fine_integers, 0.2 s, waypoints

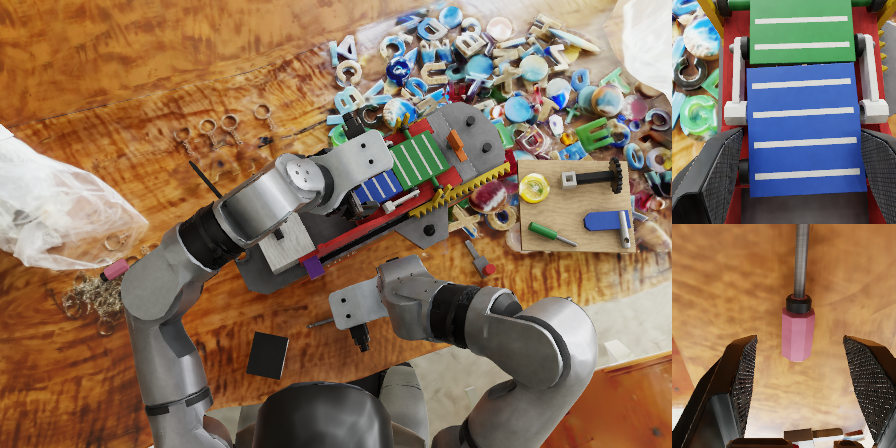R 204 -84 27, 3 -5 -100, 94 33 1, 47. L 343 -31 113, 29 -52 -81, -89 -46 -2, 61. Camera 117 -2 846, 23 1 -97, 4 -100 0
20411,-8368,2688,17917,25184,-421,4708,34285,-3147,11309,23234,-14259,7752,6110

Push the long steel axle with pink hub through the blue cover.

20415,-8446,2193,17896,25150,-432,4818,34285,-3137,11313,23239,-14268,7749,1996
